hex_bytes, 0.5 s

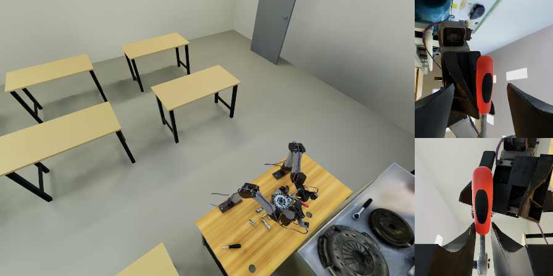R 650 1322 533, 83 -3 55, -6 99 15, 18. L 685 1336 533, 1 -20 -98, 32 -93 20, 64. Camera 1641, 0 76 65, 100 0 0

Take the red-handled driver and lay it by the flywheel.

800800800800800800FFF7FF7F0896801807807444
